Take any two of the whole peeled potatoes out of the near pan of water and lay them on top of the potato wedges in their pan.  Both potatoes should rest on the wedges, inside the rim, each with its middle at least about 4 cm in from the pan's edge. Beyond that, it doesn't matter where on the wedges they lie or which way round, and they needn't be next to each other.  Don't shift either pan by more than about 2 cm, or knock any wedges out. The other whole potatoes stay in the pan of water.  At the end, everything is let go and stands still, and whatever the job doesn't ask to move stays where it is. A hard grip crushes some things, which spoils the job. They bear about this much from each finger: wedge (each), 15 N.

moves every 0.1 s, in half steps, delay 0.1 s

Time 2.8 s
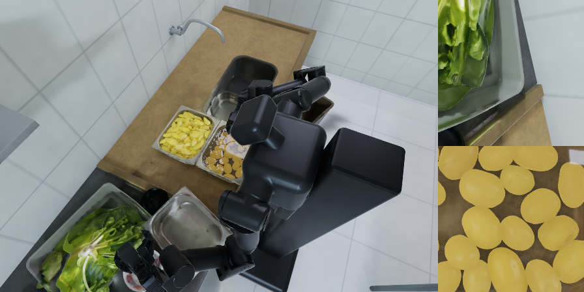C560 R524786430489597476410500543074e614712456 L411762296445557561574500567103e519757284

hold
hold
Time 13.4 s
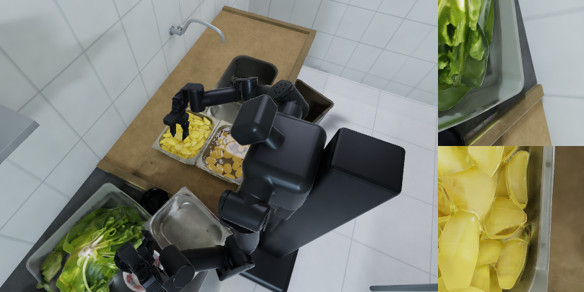C560 R445796434487595471408500540052e538728455 L411762296445557561574500567103e519757284

hold
hold
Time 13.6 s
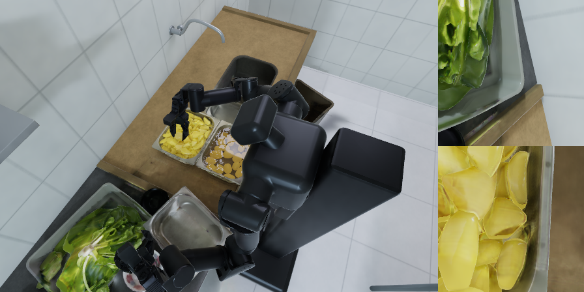C560 R445796434487595471408500540052e538728455 L411762296445557561574500567103e519757284

hold
R501498501500500500520
R501496501500500500520
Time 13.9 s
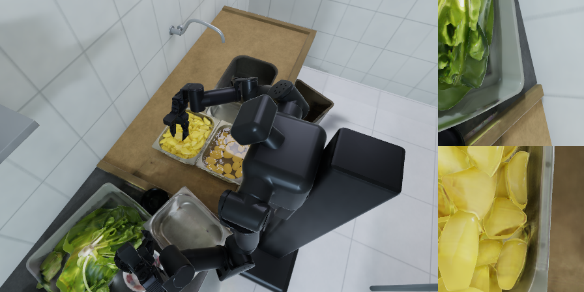C560 R445796434487595471408500540054e538728455 L411762296445557561574500567103e519757284

R501494501500500500516
R502490504500500500506
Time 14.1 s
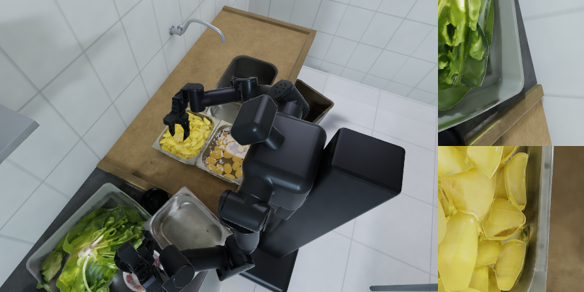C560 R446796434487595471408500540069e538728455 L411762296445557561574500567103e519757284

R502474507
R502460510
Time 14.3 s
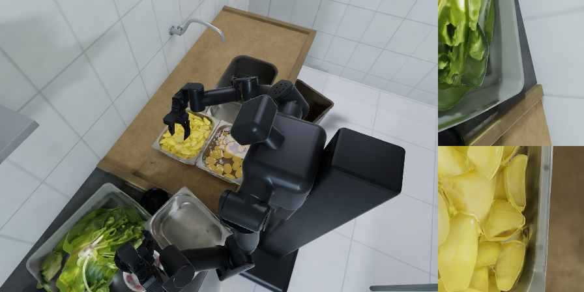C560 R446794434488595471408500540070e539727456 L411762296445557561574500567103e519757284

R511448508
R524444504
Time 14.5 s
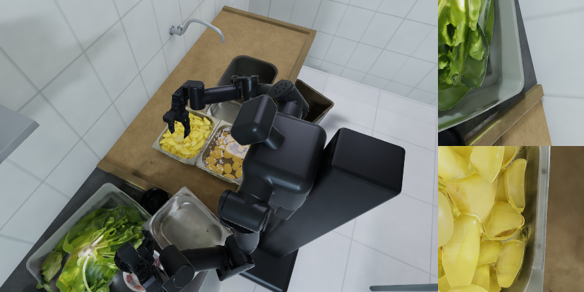C560 R447789434488595471408500540070e540726457 L411762296445557561574500567103e519757284

R544466498501490501500
R558490489503478503500
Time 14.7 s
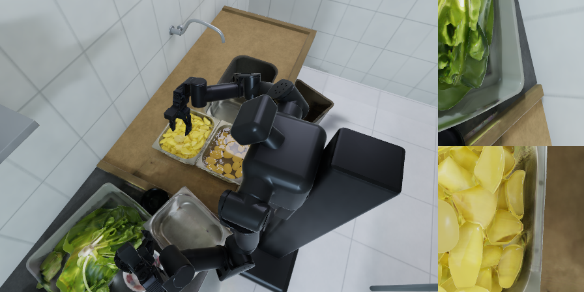C560 R450784434487595471407499538070e543725460 L411762296445557561574500567103e519757284

R569510486503472500500
R570512484504472498500
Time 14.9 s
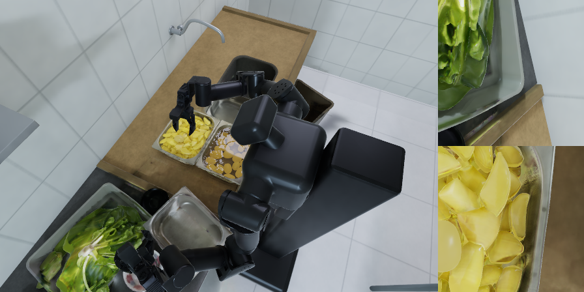C560 R457785433490595471404498528070e548724462 L411762296445557561574500567103e519757284

R570512484504472498500
R570512484504472498500
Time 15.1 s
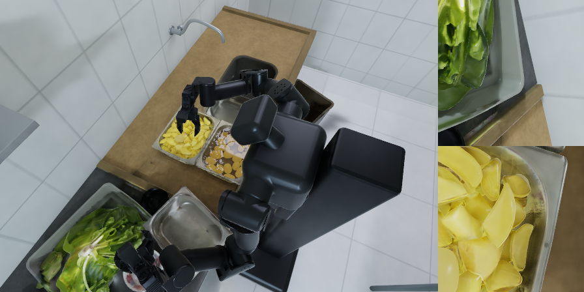C560 R463786431492596472402498518070e552723464 L411762296445557561574500567103e519757284

R570512484503474500500
R570510484503472500500
